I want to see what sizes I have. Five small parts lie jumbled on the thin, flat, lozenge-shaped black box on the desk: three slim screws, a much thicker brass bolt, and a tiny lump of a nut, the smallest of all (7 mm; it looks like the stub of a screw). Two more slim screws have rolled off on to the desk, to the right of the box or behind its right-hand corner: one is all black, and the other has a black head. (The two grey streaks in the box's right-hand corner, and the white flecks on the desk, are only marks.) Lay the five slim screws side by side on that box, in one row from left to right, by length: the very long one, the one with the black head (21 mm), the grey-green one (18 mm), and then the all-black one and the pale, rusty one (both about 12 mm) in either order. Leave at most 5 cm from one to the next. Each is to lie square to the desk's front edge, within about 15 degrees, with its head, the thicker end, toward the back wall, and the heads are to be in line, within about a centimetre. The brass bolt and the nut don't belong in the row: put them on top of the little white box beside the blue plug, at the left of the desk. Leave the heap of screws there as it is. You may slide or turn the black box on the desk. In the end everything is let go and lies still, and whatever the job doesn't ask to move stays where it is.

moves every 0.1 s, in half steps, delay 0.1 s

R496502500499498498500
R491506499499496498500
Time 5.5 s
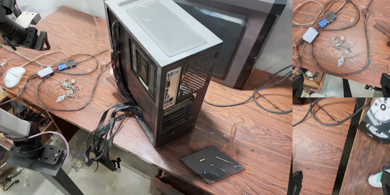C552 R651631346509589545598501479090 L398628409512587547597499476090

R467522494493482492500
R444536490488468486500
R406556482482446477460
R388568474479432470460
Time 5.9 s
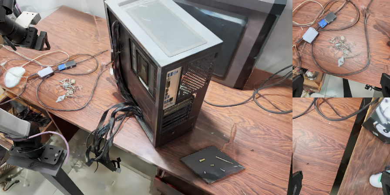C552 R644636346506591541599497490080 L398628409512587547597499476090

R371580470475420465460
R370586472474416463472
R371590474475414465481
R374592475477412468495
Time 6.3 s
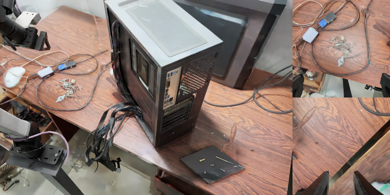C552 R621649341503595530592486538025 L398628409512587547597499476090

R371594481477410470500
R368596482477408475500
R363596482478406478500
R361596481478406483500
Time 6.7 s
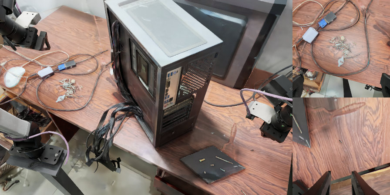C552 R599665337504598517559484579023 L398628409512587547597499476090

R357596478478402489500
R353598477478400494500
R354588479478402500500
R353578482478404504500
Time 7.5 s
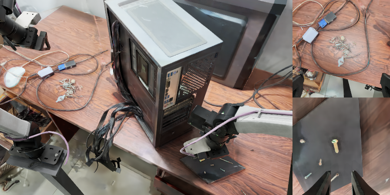C552 R559693334503600501474500597023 L398628409512587547597499476090

R487502488492482501500
R493500488493490499500
R496500489493492499500
R497502488493494499500
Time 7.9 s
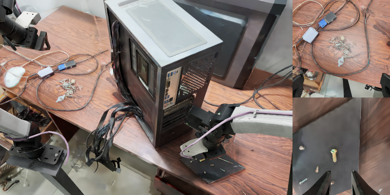C552 R556693334501600501466499594023 L398628409512587547597499476090

R498504486492496497500
R501502487494496496500
R502502488495498498500
R505500491
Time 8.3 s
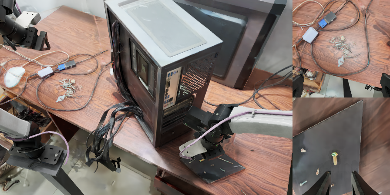C552 R555694333501600499464501593023 L398628409512587547597499476090

R507500495
R506500498
R504500500
hold
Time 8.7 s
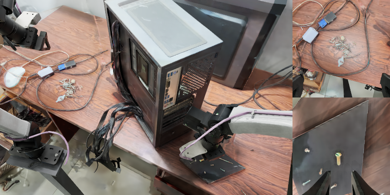C552 R555694333501600498464503593023 L398628409512587547597499476090

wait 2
R503506501
R504510499
R505526496500498500500
R507540495502496499500
R503538497
R498532501
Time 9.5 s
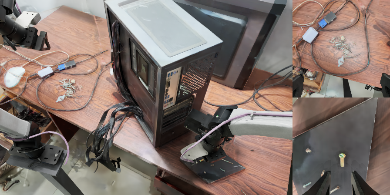C552 R557697331503600497463504593023 L398628409512587547597499476090

R495526504
R495526504
R496526501
R498526501
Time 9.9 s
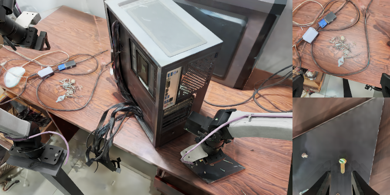C552 R557699332502600498463503593023 L398628409512587547597499476090

R498520501
R498516501
R498512501502498499495
R498512501500498500495
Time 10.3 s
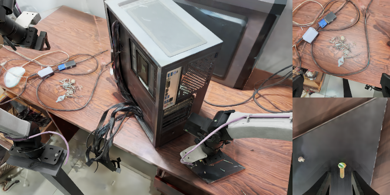C552 R556701332502600498463503593022 L398628409512587547597499476090

R500512500
R500512500
R500510500
R500506500
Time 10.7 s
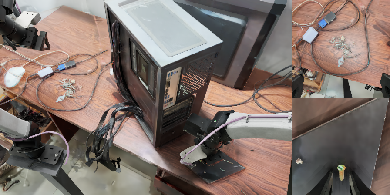C552 R556702332502600498462503593018 L398628409512587547597499476090

R500504500502500499482
R500502500502500499482
R501502497499500498494
R501500497499500498495
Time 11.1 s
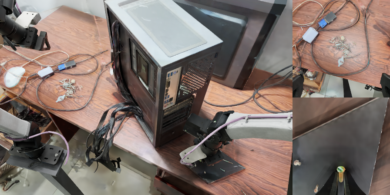C552 R556702332501600498462502593006 L398628409512587547597499476090

R503482497499500498495
R502462499
R491442493499508498495
R477424492500514500495
R439430482503536501495
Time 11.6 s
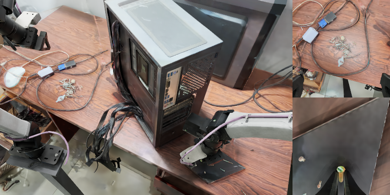C552 R556700332503600497463504593006 L398628409512587547597499476090

R415446472503556501495
R402478464500570500495
R407510462499580496495
R438536475498568494495
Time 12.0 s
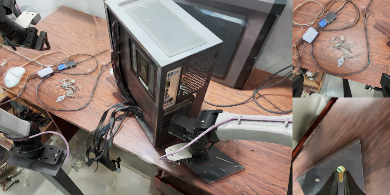C552 R541694327500600499482501598006 L398628409512587547597499476090

R460546486499554496495
R480532499500536500495
R481516507504524505495
R483504511505514507495
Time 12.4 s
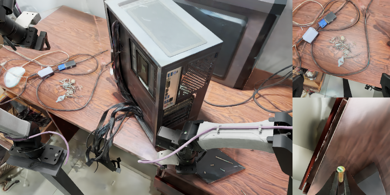C552 R536702322504600496504504600006 L398628409512587547597499476090

R486502508503510507495
R491502506501506504495
R495502504501506502495
R495498504
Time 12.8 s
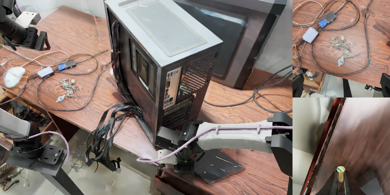C552 R535703323502600497508503600006 L398628409512587547597499476090

R495496504
R495496504
R495496504
R495496504
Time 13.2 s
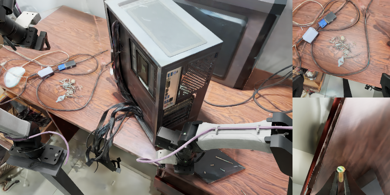C552 R535704323502600497508503600006 L398628409512587547597499476090

R495496504
R495496504
R495496504
R495496504
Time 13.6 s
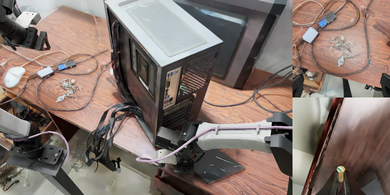C552 R535704323502600497510503599006 L398628409512587547597499476090

R495496504
R495496504
R496496501
hold
hold
